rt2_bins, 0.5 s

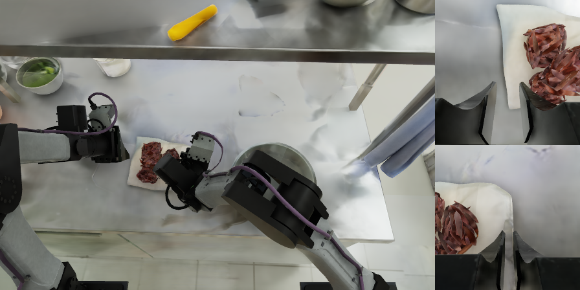R 362 72 42, 82 1 -57, -15 -96 -25, 9. L 386 280 69, 52 -30 -80, -14 -95 27, 29. Camera -4 -19 843, 48 1 -88, 0 -100 -1

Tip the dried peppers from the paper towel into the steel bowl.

0 128 128 128 128 128 128 255 132 118 97 128 128 128 171
